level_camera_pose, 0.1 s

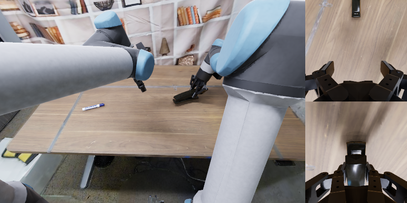R 229 571 608, -29 95 -10, 31 0 -95, 31. L -58 417 508, 29 95 10, 32 0 -95, 85. Camera 633, -1 73 69, 100 1 0
R557643402471595490531500405031 L486604377529595510532500405085

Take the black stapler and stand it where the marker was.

R558647402471595490531500405000
